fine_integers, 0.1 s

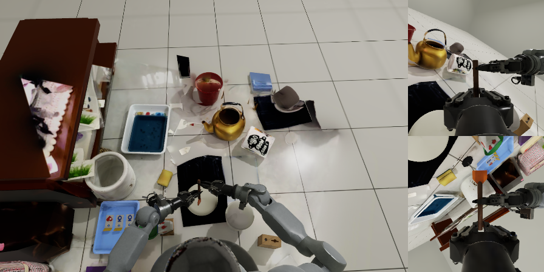R 455 5 337, 34 91 -24, -74 41 53, 12. L 429 6 289, 47 -81 -34, -67 -58 47, 13. Camera 66 -1 1542, 48 -2 -88, -4 -100 0
45515,510,33659,-6237,19072,12300,1182,42911,564,28866,19942,-5341,10275,1259

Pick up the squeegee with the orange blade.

45514,502,33640,-6227,19076,12304,3004,42841,515,28778,19938,-5340,10310,0
